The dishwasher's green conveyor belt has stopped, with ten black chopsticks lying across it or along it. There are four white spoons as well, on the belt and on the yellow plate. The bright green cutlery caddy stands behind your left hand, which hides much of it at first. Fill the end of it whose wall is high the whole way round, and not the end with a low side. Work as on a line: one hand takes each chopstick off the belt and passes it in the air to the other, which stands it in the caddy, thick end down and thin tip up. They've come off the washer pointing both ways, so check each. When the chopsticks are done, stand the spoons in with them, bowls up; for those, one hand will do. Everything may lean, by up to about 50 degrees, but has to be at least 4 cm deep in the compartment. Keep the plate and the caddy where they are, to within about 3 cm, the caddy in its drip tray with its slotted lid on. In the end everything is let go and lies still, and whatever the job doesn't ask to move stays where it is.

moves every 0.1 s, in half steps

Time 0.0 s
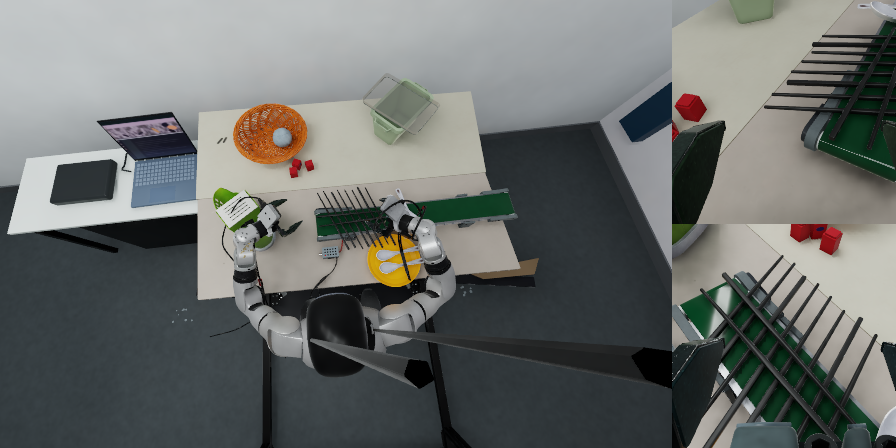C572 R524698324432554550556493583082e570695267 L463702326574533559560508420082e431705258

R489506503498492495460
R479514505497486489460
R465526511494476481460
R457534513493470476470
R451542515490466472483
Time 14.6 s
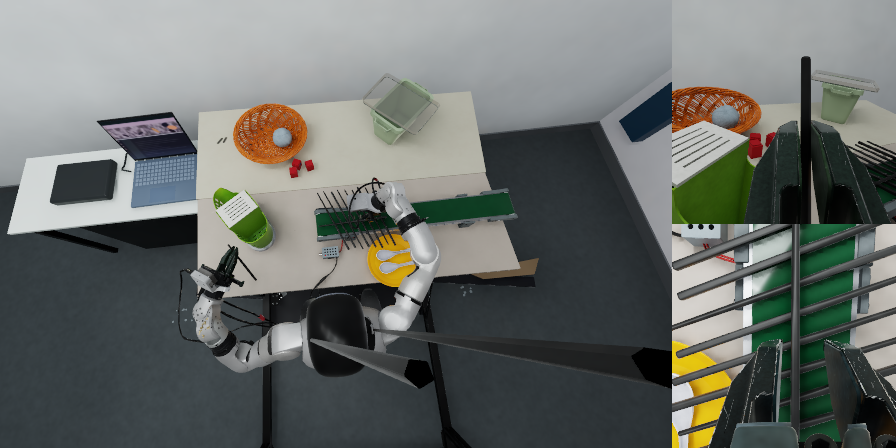C572 R516712325463593497486498599021e551670285 L427679290539485591589483458006e429709218

R506510501 L476498494492498493495
R508510502501498498500 L479496493492500493495
R508510502 L479496493492500493495
R508510502502500496500 L479496493494500494495
R510510503 L482498495493500496495
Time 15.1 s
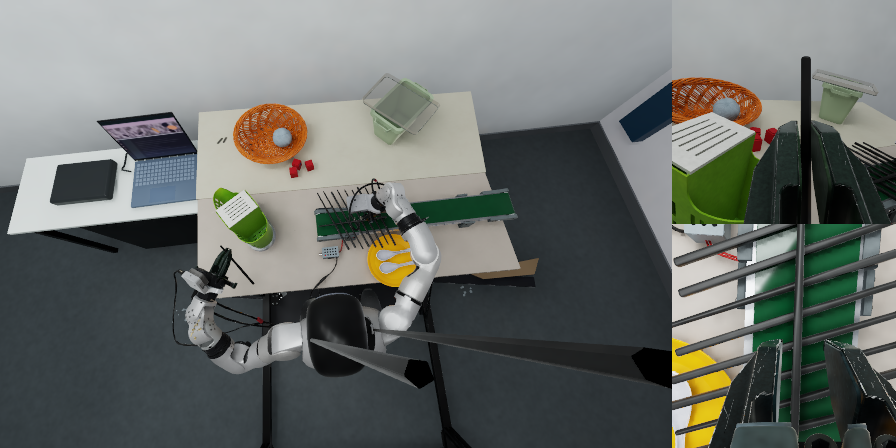C572 R516713325464593496483497599021e552671285 L423678289539487591588476459006e427707217

R508510502 L488498496
R507508504 L493498496
R507508504 L496498498
R507506504 L496498498
R507506504
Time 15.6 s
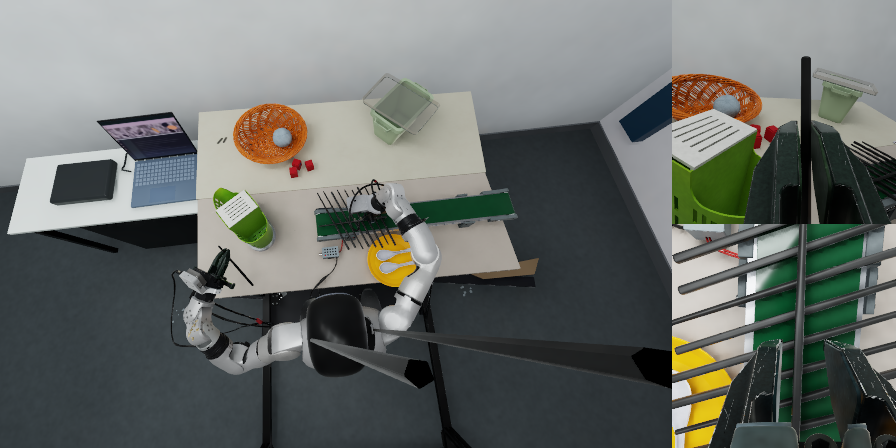C572 R516713325464593496483497599021e552671285 L423678289539488591588474459006e427706217

R507504504
R505504503
hold
hold
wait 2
R496518500500498496500 L499468506512498499495
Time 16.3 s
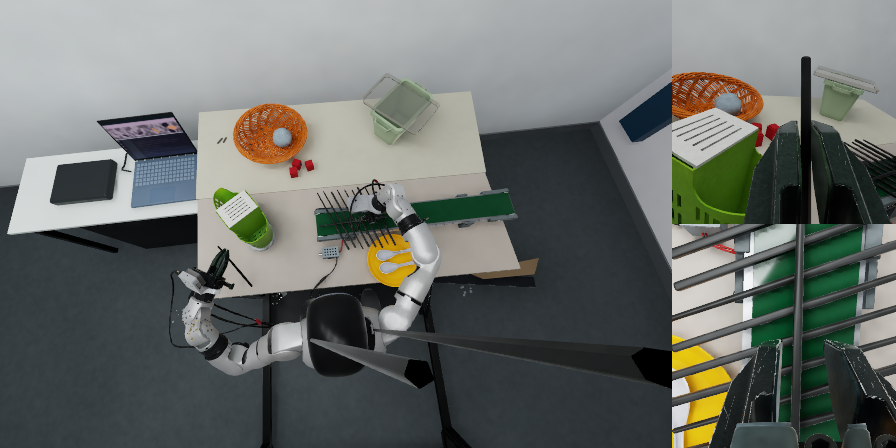C572 R517714325465594497484497599021e552671285 L422678289539488591588475460006e426705217

R490536501501498494500 L499438511522496498495
R490532501 L499446511519496499495
R489530499502500496500 L497446510518494496495
R489532499503500495500 L496436512522494498495
R488538498501498494500 L499420515527494496495
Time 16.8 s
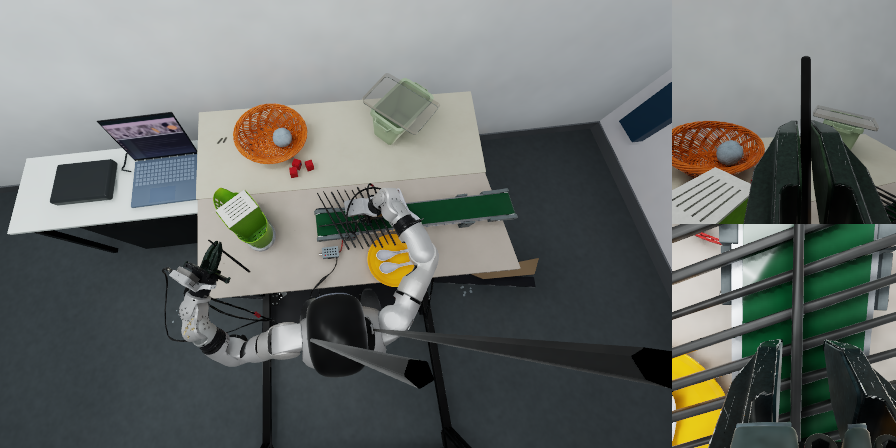C572 R515722326469595498485497599021e551674286 L422663291536472589589482458006e424704223

R489526499 L498448512517496498495
R493522501 L499454522518496496495
R496522500 L498448533522494496495
R494518499 L499454531520496497495
R494508499500498500479 L500482550515496497495
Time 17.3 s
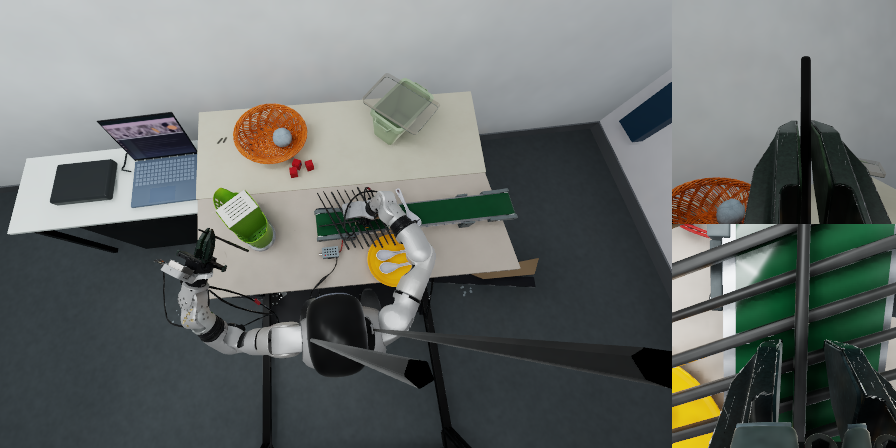C572 R515726325470595498485497599021e550676287 L423651295533457584590487458006e422702230

R494502499500498500479 L500500571514496499495
R496502500500498500492 L502506560512496499495
R496502498 L504536559499494502495
R496500498 L507554558494492503495
R495500497 L508538545495494504495
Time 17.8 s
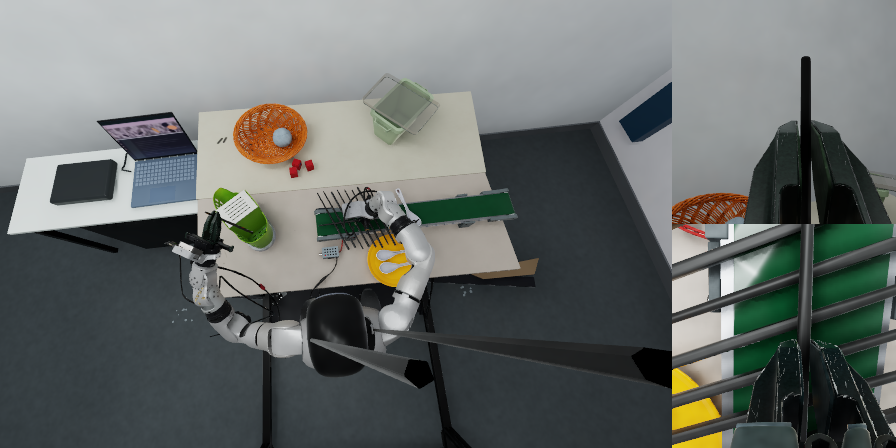C572 R514727326470595498485497599006e550676287 L423655308530452583591488460006e424705237

R496492498 L510546533490492506495
R496482498 L510562528485492508495
R498476499 L514566525485492508495
R496462500 L514566525485492508495
R495454502500500504496 L514570528484492509495
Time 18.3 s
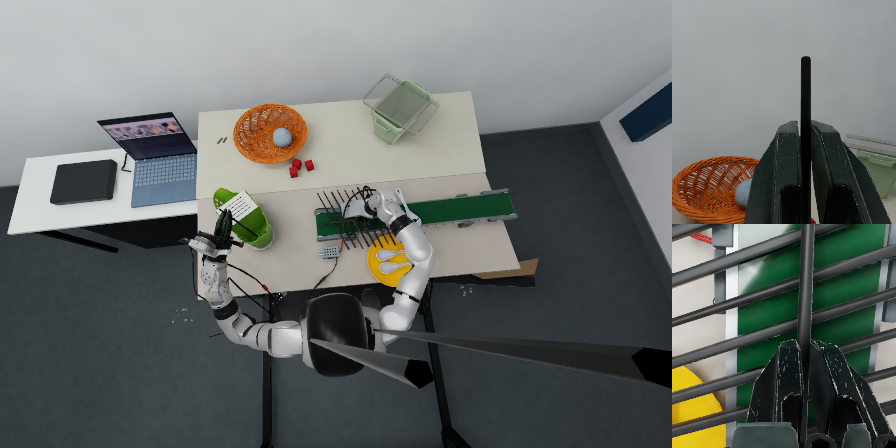C572 R514723326471596499484496599006e549674287 L425669314527464589593487466006e426709237

R493454501 L514566525484494509495
R479452500501500512496 L515566526486494509495
R466448500501502519496 L515568526487494507495
R454448496500500525496 L514562525493496505495
R447448494499500527496 L511552522497498505495
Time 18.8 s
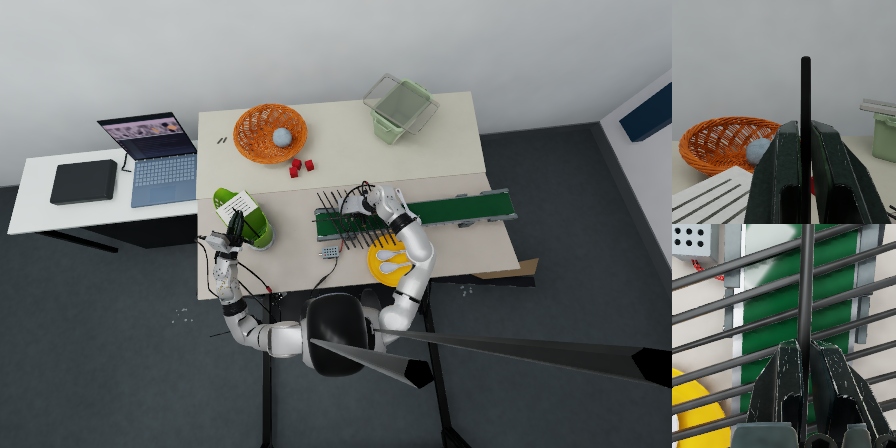C572 R509715325462593499484495599006e549672287 L426684319524474594595487472006e429713236

R446448496501500528496 L509528514500500504523
R444446495500498530495 L510508507501502503523
R442446494500498530496 L504496484504502502515
R441446495500498530496 L499494463
R443446496501500528496 L510480456508508493509
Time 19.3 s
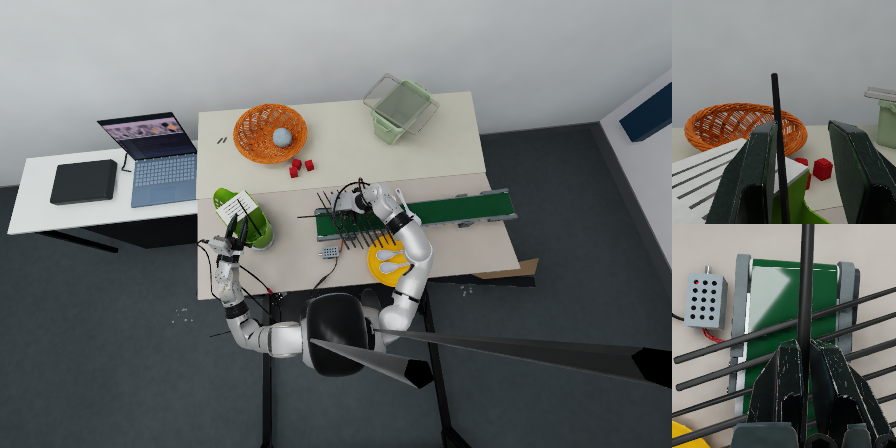C572 R498706324446584497484493598006e547671287 L426688316524476594595487472029e430714233

R446444496501500528495 L522464460513514484509
R446444496501498528496 L538458475514520474505
R444444495500498530495 L547458489514522469500
R444444495500498530495 L553456499515524467500
R446442496500500530495 L554458502514524466500
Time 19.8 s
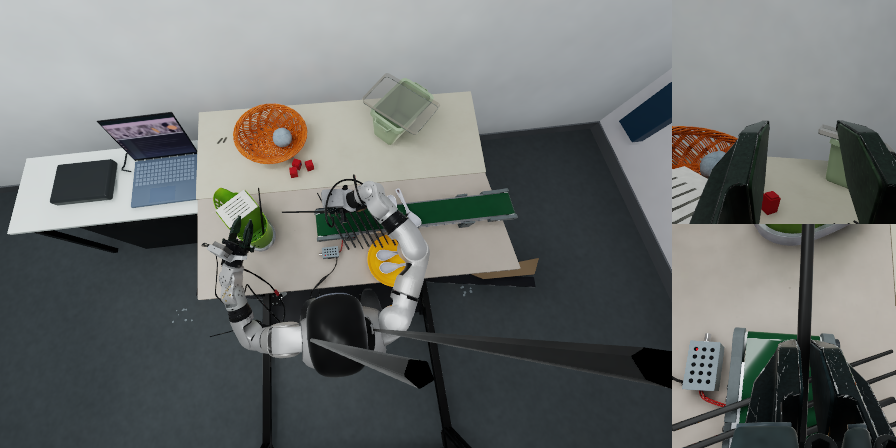C572 R487697323432573497485490598006e544670288 L433680312529460587586472458035e432717233

R447442494500500530495 L558464502514526466500
R447442494500498530495 L558464502513526468500
R447440494500498530495 L558462502513526468500
R447440494501498528495 L559462500513528468500
R448440495501498528495 L559464500514528466500
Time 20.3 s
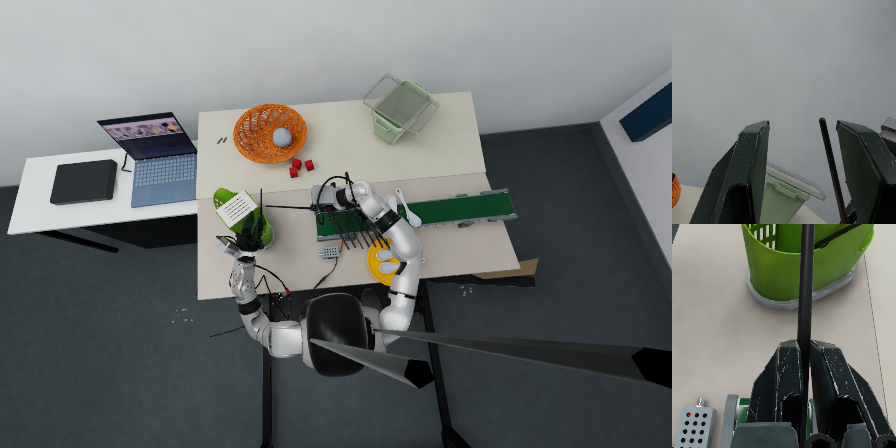C572 R476688323420560496487488598006e540670289 L442672312531444577568457441035e437720239

R448440495500498530495 L559464500513528468500
R466456495500498521495 L543474500509518480500
R484468496502500513495 L528486499505510491500e518508517
R495478497501500507495 L516494500
R496482495502498505495 L516494500
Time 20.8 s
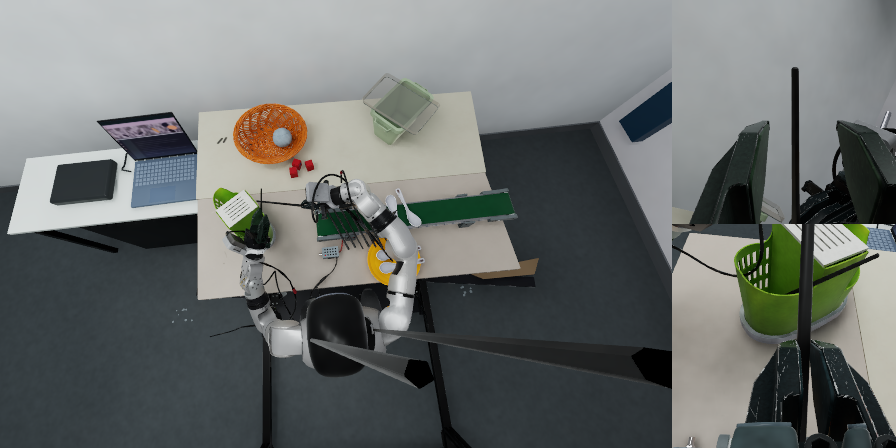C572 R471684323415553497488487598006e537670289 L447669312530437572557451434035e441722242

R497484496 L513494500
R496484495 L513494500
R497486496 L512498499
R499492497 L509500500
L504500500
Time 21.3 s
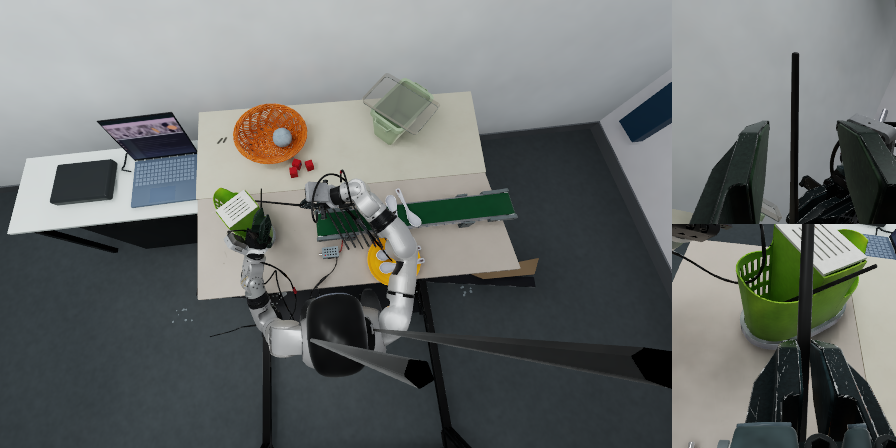C572 R471682322414551497488486598006e537670289 L449668312531437571556452433035e441722243

hold
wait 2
L507496513
L513490523
L514486533498502499486
L513484534498500499486
